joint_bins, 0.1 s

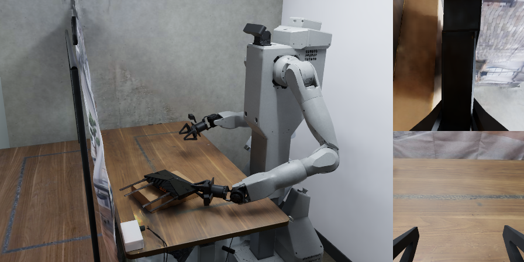R joints 30 -5 -2 125 -4 -25 0, 451 -251 157, 94 -1 -34, 0 -100 2, 89. L joints -8 36 -12 -87 115 28 20, 571 264 97, 79 -61 1, 0 1 100, 25. Camera 1067 1629 908, -33 -88 -34, -94 35 0

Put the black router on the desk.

128 128 128 128 128 128 128 253 128 128 128 128 128 128 128 0
